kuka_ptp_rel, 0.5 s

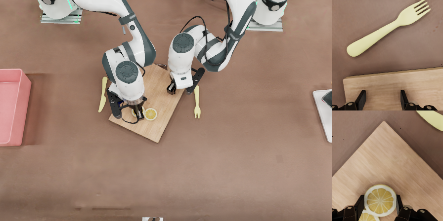R joints 55 45 -19 -93 18 136 99, 539 -91 30, 1 0 -100, -94 -33 -1, 57. L joints -41 34 -5 -112 3 147 -109, 418 77 23, 0 0 -100, 86 -51 0, 62. Camera 896 21 1057, -33 1 -94, -2 100 2

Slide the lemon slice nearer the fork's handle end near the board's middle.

R: PTP_REL {A1 7.80, A2 -2.82, A3 0.03, A4 -6.85, A5 0.18, A6 3.91, A7 6.23}
R: GRIP(17.3)
L: PTP_REL {A1 -0.04, A2 0.34, A3 0.05, A4 0.11, A5 0.01, A6 0.23, A7 0.00}
L: GRIP(62.3)
